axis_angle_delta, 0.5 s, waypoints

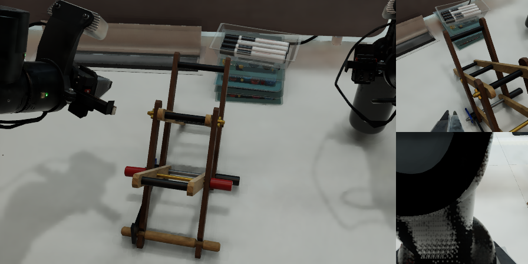R 650 -307 168, 90 -1 -44, -1 -100 0, 68. L 469 122 227, 75 -44 -50, -50 -86 1, 0. Camera -28 -56 625, 72 7 -69, 10 -100 0

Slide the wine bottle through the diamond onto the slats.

right position: 0.1 0.0 0.1; rotation: 0.42 -0.89 0.19 0.6; gripper: 2.7
left position: 0.1 2.6 1.2; rotation: -0.05 -0.30 -0.95 4.5
